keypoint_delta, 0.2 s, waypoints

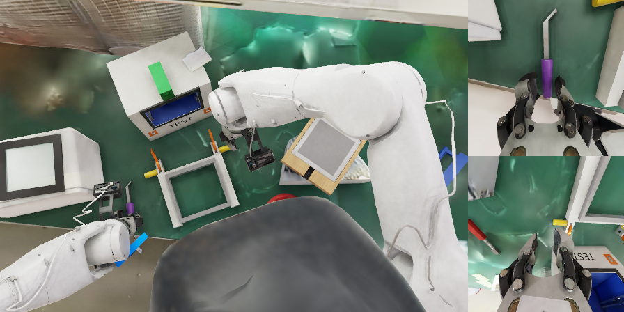R 13 944 247, 5 99 -10, -91 0 -42, 31. L -298 1017 33, -6 96 28, 98 0 19, 32. Camera 1038, 0 98 21, 100 0 0

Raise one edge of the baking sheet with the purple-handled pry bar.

R500500500504500502496500498 L500506501496500500505500501
